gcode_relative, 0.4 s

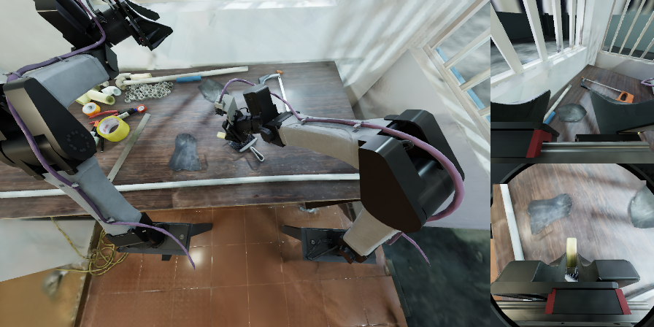R 354 83 80, 19 83 -52, 97 -24 -4, 21. L 588 268 308, 62 -78 11, -78 -62 3, 87. Camera 65 1 571, 34 2 -94, 4 -100 -1

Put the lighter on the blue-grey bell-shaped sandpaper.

T1 G91 G1 X-25.4 Y52.4 Z-0.2 A0.1 B-0.2 C0.5 S0.0
